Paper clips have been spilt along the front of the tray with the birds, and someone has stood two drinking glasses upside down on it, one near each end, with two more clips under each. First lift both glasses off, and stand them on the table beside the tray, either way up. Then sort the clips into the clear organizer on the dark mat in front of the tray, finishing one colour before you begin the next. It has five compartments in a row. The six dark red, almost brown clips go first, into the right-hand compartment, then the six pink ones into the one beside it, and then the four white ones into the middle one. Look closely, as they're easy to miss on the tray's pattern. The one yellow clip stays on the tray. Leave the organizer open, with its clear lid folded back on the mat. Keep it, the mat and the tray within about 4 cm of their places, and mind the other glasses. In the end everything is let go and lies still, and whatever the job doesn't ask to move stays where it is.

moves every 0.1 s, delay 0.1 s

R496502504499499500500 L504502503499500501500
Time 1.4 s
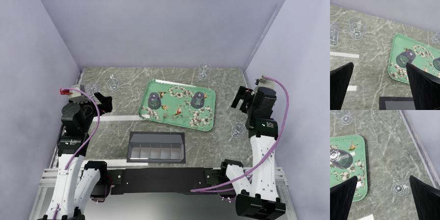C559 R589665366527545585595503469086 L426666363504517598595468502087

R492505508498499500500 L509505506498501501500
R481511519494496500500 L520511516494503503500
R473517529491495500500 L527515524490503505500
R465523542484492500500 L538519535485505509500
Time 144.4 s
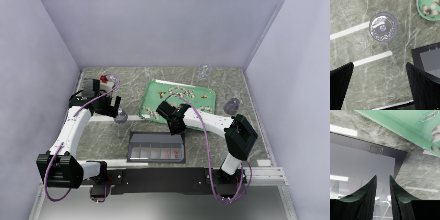C559 R511719350498595532594491534020 L425698365512583555596504473087

R483500557504454512500
R482499555505459511500
R479496552507466513500
R478495549509472514500
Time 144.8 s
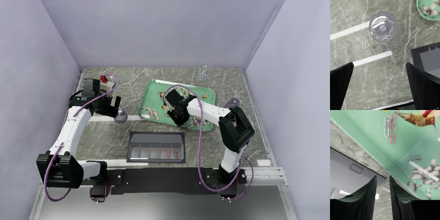C559 R515726362486597522576496565020 L425698365512583555596504473087

R477498538509480513500
R476500530509486512500
R474497524509490512500
R474493521509493512500
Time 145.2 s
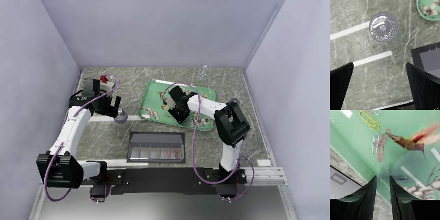C559 R516730369481596519566498575020 L425698365512583555596504473087

R477491518508495511500
R479490515507496510500
R481490514506496510500
R481490513506497509500
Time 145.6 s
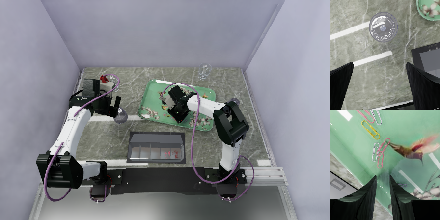C559 R515731370479595521564497577020 L425698365512583555596504473087

R482489512506497509500
R482489512506497509500
R484490512505497508500
R487490510505498507500
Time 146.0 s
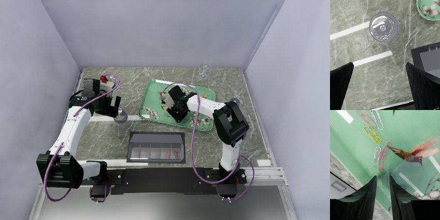C559 R513731371476594522563498578020 L425698365512583555596504473087

R491492507504499505500
R494493505503499503500
R498494503
R500495501
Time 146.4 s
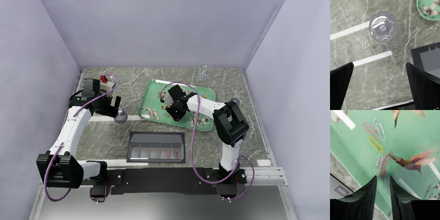C559 R510730373471592524562499579020 L425698365512583555596504473087

R500495501
R500495501
R500495501
R500495501
R500496501
R500497500
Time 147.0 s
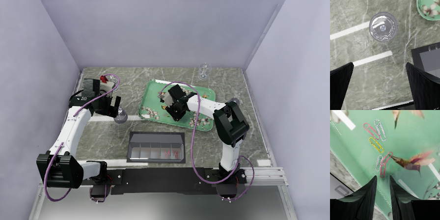C559 R510729373470592525561499579020 L425698365512583555596504473087

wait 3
R500502499499498499500
R499505498499496499500
R499505498500496499500
R499509498499496500500
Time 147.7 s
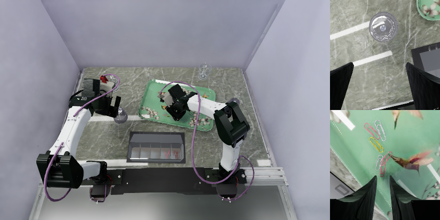C559 R510729374470592525560498580020 L425698365512583555596504473087

R499512497
R499513497
R499514497
R499514497
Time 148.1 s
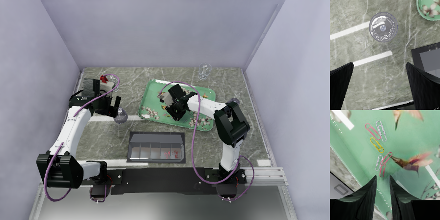C559 R510728374469592525559498581020 L425698365512583555596504473087

R500514496
R501515496
R501515495
R501515495
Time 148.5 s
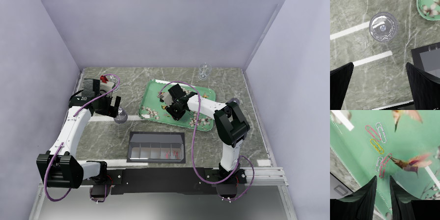C559 R509728374469591526559497581020 L425698365512583555596504473087

R501514495
R501512496
R501509498
R501505499
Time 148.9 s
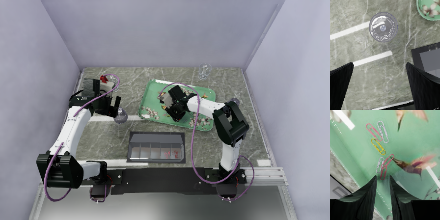C559 R510731373469592524558499581020 L425698365512583555596504473087

hold
R500502499
R501502499
R501502499
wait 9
R500501499500500499486
R500501499500500499486
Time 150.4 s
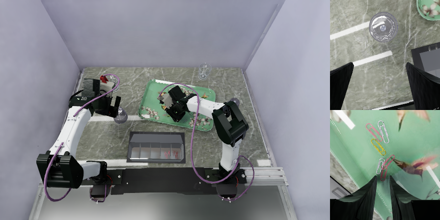C559 R510731373469592524558499582018 L425698365512583555596504473087

R501501499499501499491
R501502497
R501502497
R501501498
R501499498
R501497498
R504493494
R507488491
R509481490
R511474488
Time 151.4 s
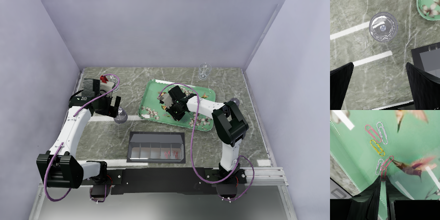C559 R510731373469592524558498582007 L425698365512583555596504473087

R511469489
R508465493
R504465498503500502505
R501465502504500503500
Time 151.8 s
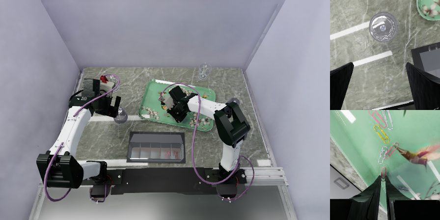C559 R513730369472594519558500582006 L425698365512583555596504473087

R498467505505500504500
R497469506506500504500
R496470508506500504500
R496470508507500505500
